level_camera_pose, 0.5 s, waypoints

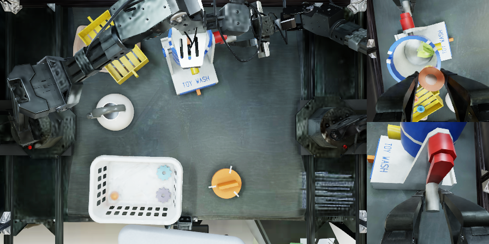R 146 763 261, -86 50 -10, -24 -22 95, 17. L 28 582 195, 21 97 7, 7 5 -100, 31. Camera 870, 1 100 1, 100 -1 0
R537691315414550490476478595017 L507645299521597507507505400031

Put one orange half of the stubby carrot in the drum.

R537691315414550489475478594000 L509651308523597512520507402000
